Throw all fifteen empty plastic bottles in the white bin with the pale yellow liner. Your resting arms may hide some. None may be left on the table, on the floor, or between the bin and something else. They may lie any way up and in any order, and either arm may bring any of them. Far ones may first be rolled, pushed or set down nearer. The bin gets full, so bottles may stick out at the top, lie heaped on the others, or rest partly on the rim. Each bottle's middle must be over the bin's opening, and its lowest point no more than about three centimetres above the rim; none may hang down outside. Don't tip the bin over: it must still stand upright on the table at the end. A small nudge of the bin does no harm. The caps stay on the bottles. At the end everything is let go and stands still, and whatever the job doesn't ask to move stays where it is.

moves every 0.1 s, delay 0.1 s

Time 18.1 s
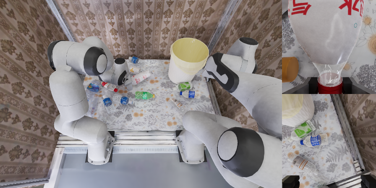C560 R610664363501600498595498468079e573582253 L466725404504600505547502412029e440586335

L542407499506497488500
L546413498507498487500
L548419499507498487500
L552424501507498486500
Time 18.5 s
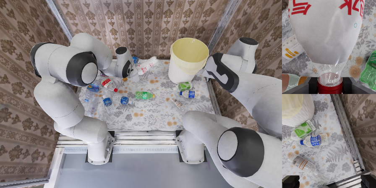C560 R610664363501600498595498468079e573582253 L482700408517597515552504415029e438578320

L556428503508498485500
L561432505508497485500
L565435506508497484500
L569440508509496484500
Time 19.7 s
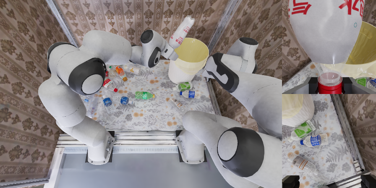C560 R610664363501600498595498468079e573582253 L546654419552572546565502424029e449580319

L580502524506497490500
L566509522505498492500
L554512521505498493500
L537513518504498495500
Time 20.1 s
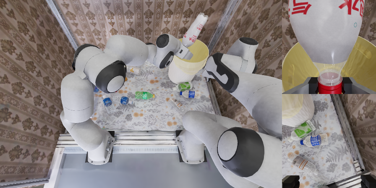C560 R610664363501600498595498468079e573582253 L568657424556565550567500425029e463589327

L524511516504498496500
L513506512503499497500
L506500509502499498500
L502494507502499498540
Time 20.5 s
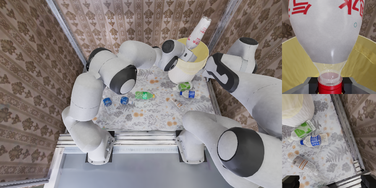C560 R610664363501600498595498468079e573582253 L576664427558563553567500426029e471597330

L500489506502499499540
L500488504501500499538
L500488503501500499516
L500490503
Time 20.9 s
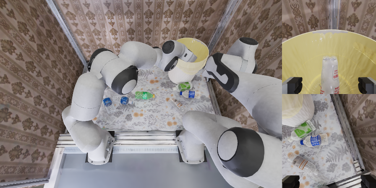C560 R610664363501600498595498468079e573582253 L576664428558562553568500426077e472598331

L499491502
L498494501
L497497501
L497498500
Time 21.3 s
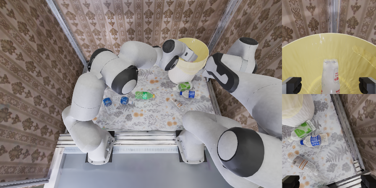C560 R610664363501600498595498468079e573582253 L577662428558561554568500426077e472598331

L497499500
L498499499
L498499498
L499499497
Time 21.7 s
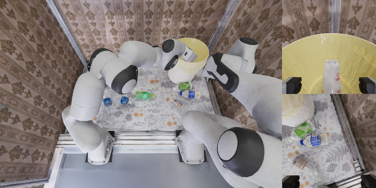C560 R610664363501600498595498468079e573582253 L576662429558561554568500427077e472598331

L499499497
L499500497
L498501498
L498502498
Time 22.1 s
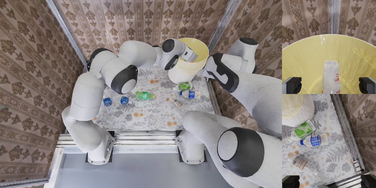C560 R610664363501600498595498468079e573582253 L576661429558560554568500426077e471598331

L498502499
L498501499
L498501499
hold
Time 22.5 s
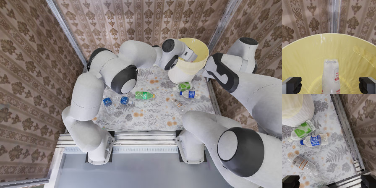C560 R610664363501600498595498468079e573582253 L576662428558561554568500426077e471598331

hold
L495492496
L490485493
L474474487498497500500
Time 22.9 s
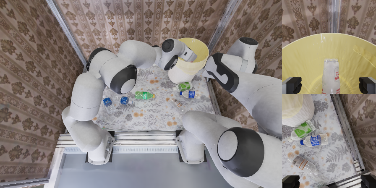C560 R610664363501600498595498468079e573582253 L575661428558561554568500426077e470596330

L459467482496494500500
L438468477492488500500
L422472474488483500500
L412483471485478500500
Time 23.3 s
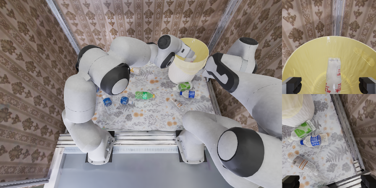C560 R610664363501600498595498468079e573582253 L562652424554564555573498432077e462587322

L409492469483476499500
L410502469482474498500
L413509471482473497500
L417515473481472497500
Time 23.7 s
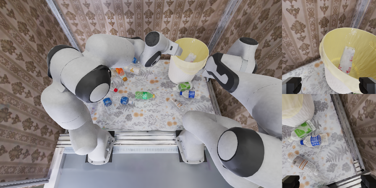C560 R610664363501600498595498468079e573582253 L539650418540572556586491450077e450577311

L421517475481472497500
L426519477481472496500
L429521478481471496500
L431524481482471496500
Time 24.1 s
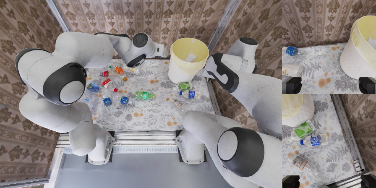C560 R610664363501600498595498468079e573582253 L514657411525583551596484479077e434573306

L431526483482470497500
L432528484483470497495
L434530485483470497495
L435532486483470497491
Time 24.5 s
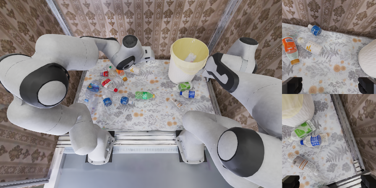C560 R610664363501600498595498468079e573582253 L493666405512591539598483510071e423572302

L436535486483470497495
L436538487483470497493
L437540488483470497505
L437543488484471497500
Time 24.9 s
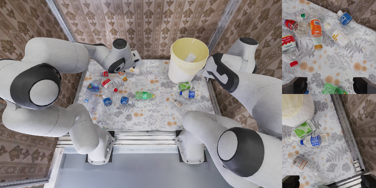C560 R610664363501600498595498468079e573582253 L472678399503597524591487540061e418572299

L437546489485472497500
L442546492487475498500
L446547495489478499500
L456543500492483500500
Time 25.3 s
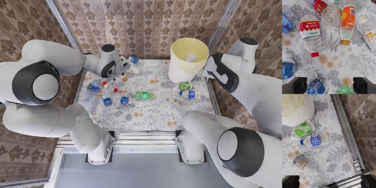C560 R610664363501600498595498468079e573582253 L453691392501600508577494563061e417572300

L463540505495487501500
L473533509498490501500
L479529512499492502500
L486522514501495502500
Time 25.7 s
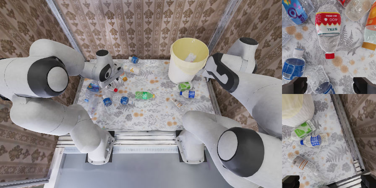C560 R610664363501600498595498468079e573582253 L443702387501600498568500573061e421572304

L490517516502496502500
L493511517503497502500
L495507518504498501500
L496504518504499501500
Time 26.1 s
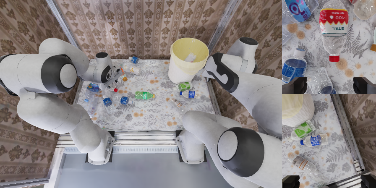C560 R610664363501600498595498468079e573582253 L441706387501600496566502575061e425573308

L497502518504499501500
L497502518504499501500
L497501518504499501500
L497502516503499502500
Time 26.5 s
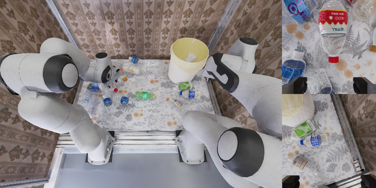C560 R610664363501600498595498468079e573582253 L441706388502600498566501575061e426573308

L498502512502499502500
L499501507
L500501503
hold
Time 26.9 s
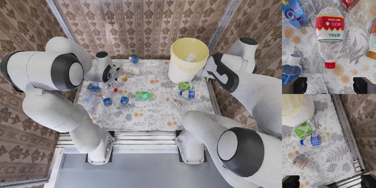C560 R610664363501600498595498468079e573582253 L440707391500600500565500576061e429574311

hold
L500498498
L501498498
L501498498
L501498498
L501498498
L501498498
L501498498
L501499498
L501499498
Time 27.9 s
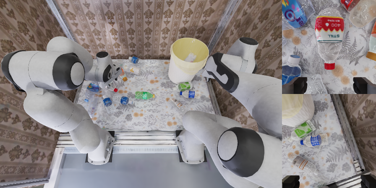C560 R610664363501600498595498468079e573582253 L440707392500600500565500576061e429574311

L500500497
L500500497
L500501497
L499501498
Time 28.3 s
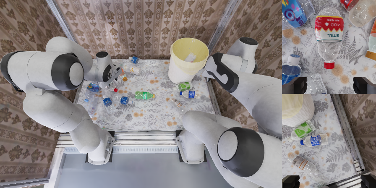C560 R610664363501600498595498468079e573582253 L440707392500600500565500576061e429574311

hold
hold
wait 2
L499509501
L499518501
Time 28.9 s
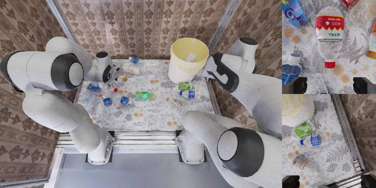C560 R610664363501600498595498468079e573582253 L440707391500600500565500576061e429574311

L499534501
L498548503
L497558504501502504500
L494564505500503506500
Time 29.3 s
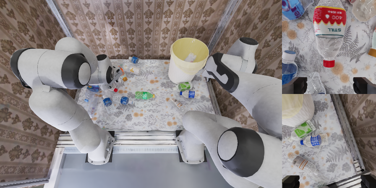C560 R610664363501600498595498468079e573582253 L441713390505600500563497577061e435576315

L494559507500503506500
L495552510500503505500
L497541511500502504500
L499532512500502502500
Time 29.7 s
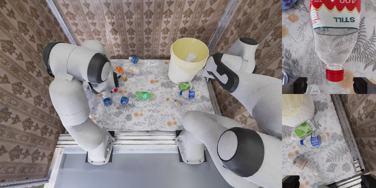C560 R610664363501600498595498468079e573582253 L440727388502600499564499577061e446582327

L500523511
L501517510
L501513509
L501510508
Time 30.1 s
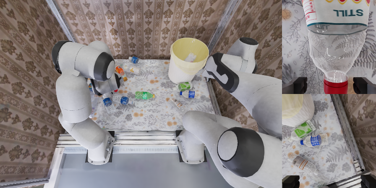C560 R610664363501600498595498468079e573582253 L440732389501600499564500577061e449586332

L501509508501502501495
L501508508501502501495
L501508507501501501491
L500508506501501501491
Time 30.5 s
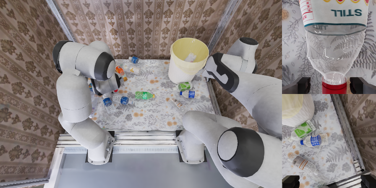C560 R610664363501600498595498468079e573582253 L440733390501600499565500576053e449587333

L500507504501501501495
L500504503500501501491
L500501501500500501491
L500499501500500500491
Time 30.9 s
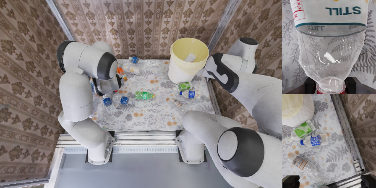C560 R610664363501600498595498468079e573582253 L440735391500600500565500576034e450588335

L500498500500500500491
L500498499500500500491
L500498499500500500491
L500498499500500500495
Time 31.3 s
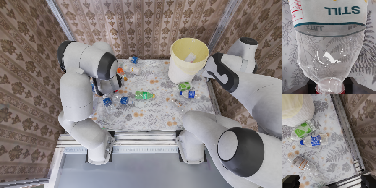C560 R610664363501600498595498468079e573582253 L440735392500600500565500576030e450589335

L500498499500500500495
L500498499500500500495
L500498499500500500506
L500498499
L500498499
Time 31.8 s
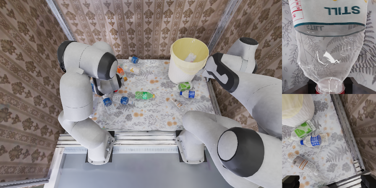C560 R610664363501600498595498468079e573582253 L440735392500600500565500576030e450589335

L500498499
L501498498
L501498498
L501498498
L501498498
L500499498
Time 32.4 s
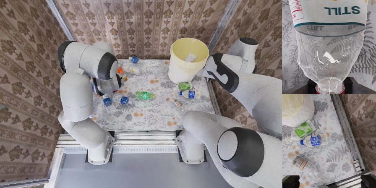C560 R610664363501600498595498468079e573582253 L440735392500600500566500575030e450589335

L500499498
L500499498
hold
L501489499
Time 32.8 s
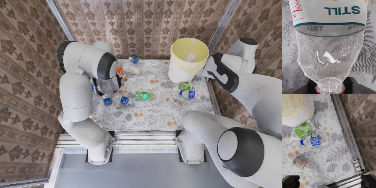C560 R610664363501600498595498468079e573582253 L440735391500600500566500575030e450588335

L502479500
L508461501503502500500
L515446500505504500500
L529432499509508499500
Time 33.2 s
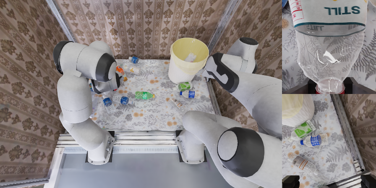C560 R610664363501600498595498468079e573582253 L440729393497600502567500574030e449585329

L540423497511511498500
L552423496513514498500
L558425497515515498500e413477450
L563426501518517499500e424486458
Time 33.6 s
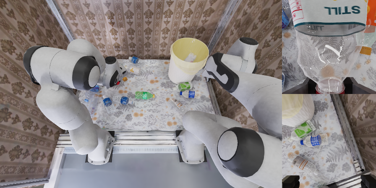C560 R610664363501600498595498468079e573582253 L450710395495599513575495566030e438576314

L568423506521519500500e440491463
L572424511523521501500e461494470
L571428516524520502500
L565439521523519504500
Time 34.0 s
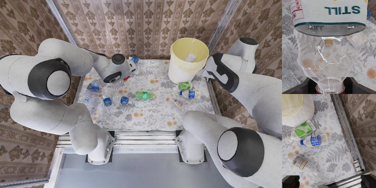C560 R610664363501600498595498468079e573582253 L471690394502594533587483546030e422572304

L561449524523518505500
L562456527523518506500
L565459529523518506500
L569463532523519506500
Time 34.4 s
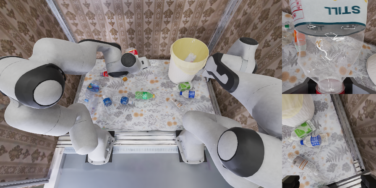C560 R610664363501600498595498468079e573582253 L491674398509584553595477521030e422572301

L573467535523519506500
L578472538523520505500
L582475540522520505500
L586479543521520504500
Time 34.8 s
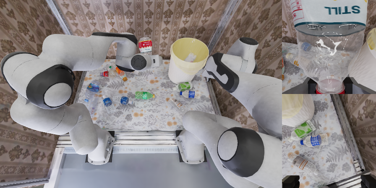C560 R610664363501600498595498468079e573582253 L510661403518570569598480495030e430572303

L589481545521519504500
L592485548520519504500
L595487551520518504500
L597492554518518504500
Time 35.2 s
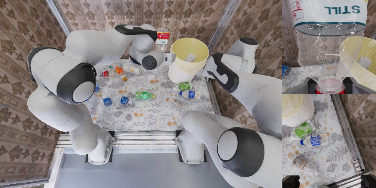C560 R610664363501600498595498468079e573582253 L532653413530555578595487472030e444576310

L598496557517517503500e573548549
L592503557515515502500e568553552
L586509556512513501500
L571515552507509501500
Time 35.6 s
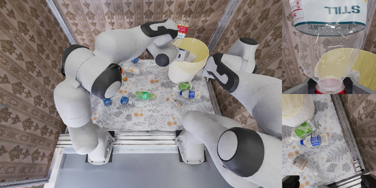C560 R610664363501600498595498468079e573582253 L556649424540542581590498456030e461584319

L561517548504506500500
L547518539502504500500
L538518532501503500500
L527515524
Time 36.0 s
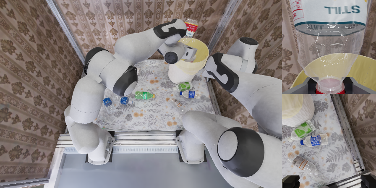C560 R610664363501600498595498468079e573582253 L570653434543539581588500453030e472596328

L519512518
L514508514500502499540
L511505511500502499540
L509503510500502499536
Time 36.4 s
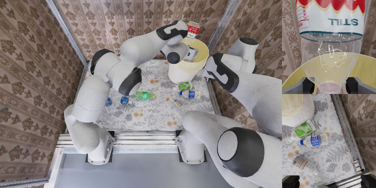C560 R610664363501600498595498468079e573582253 L573656437544539581588501452052e475600331

L508503509500502499515
L507504509
L507504509
L506504509
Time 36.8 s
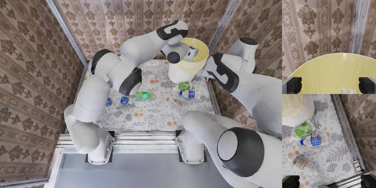C560 R610664363501600498595498468079e573582253 L574656438545539581587500451076e475601332

L505502507
L504500504
L503498501
L502497499
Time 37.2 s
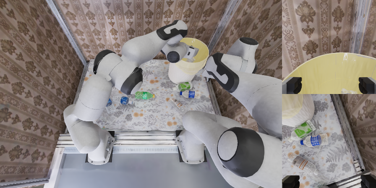C560 R610664363501600498595498468079e573582253 L575658440546538580587500451076e476604334

L500498498
L499499498
L498500498
L498500498
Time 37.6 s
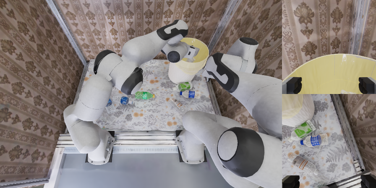C560 R610664363501600498595498468079e573582253 L576657440546538580587500450076e476604334

L498500498
L498500498
L498500498
L498500498
L498500498
L498500498
L498500498
L498500498
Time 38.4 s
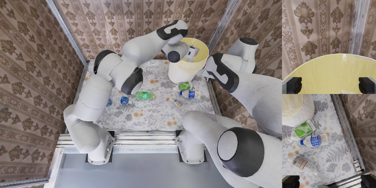C560 R610664363501600498595498468079e573582253 L576657440546538580587500450076e476604334

L498499499
L499498499
L499498499
L499498499
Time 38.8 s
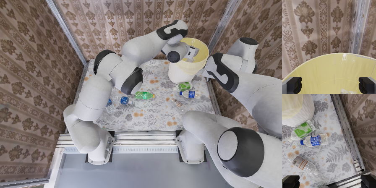C560 R610664363501600498595498468079e573582253 L576657440546538580587500450076e476604334

hold
hold
hold
hold
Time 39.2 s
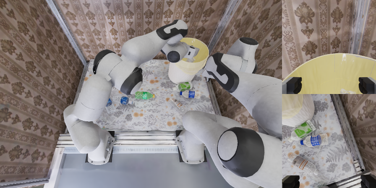C560 R610664363501600498595498468079e573582253 L575657439546539580587500450076e475603334

L492495500499499501500
L484488500498499501500
L465481498494498502500
L448477496491498503500
L427479490487498505500
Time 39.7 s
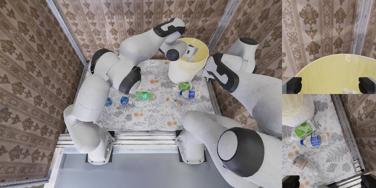C560 R610664363501600498595498468079e573582253 L571654440544541580588500452076e473600332

L411483484484498506500
L402493475480497507500
L400500466478497508500
L406508458477498508500
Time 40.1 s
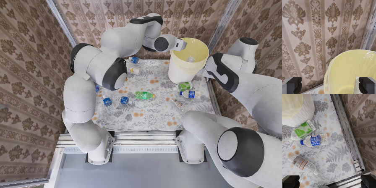C560 R610664363501600498595498468079e573582253 L548649439538555575590497457076e459588327

L431510461483499507500
L434512460483499508500
L455509469488499506500
L447512467484499507500
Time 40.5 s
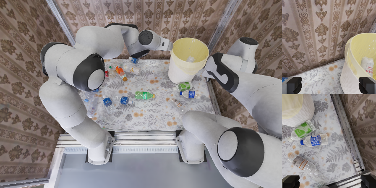C560 R610664363501600498595498468079e573582253 L526651430533570563591494460076e444578318

L436515465481497508500
L425520461477496510500
L418521457476496510500
L419521455476496510500
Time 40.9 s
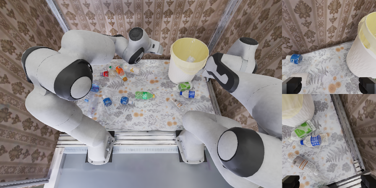C560 R610664363501600498595498468079e573582253 L508658420524585548593493465076e437574308

L421521455477496509500
L423522456477495509500
L424523458477495509500
L425525458477495508500
